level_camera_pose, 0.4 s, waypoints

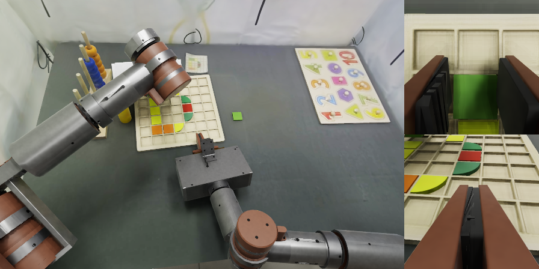R 43 535 265, -23 37 90, 97 0 25, 0. L -89 534 419, -8 90 43, 98 0 17, 24. Camera 564, 8 88 46, 100 -9 0
R511634316477537590597500525000 L478633355492590543598500517024

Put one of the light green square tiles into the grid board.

R511634316477538590597500525000 L478634355492590543599501517020
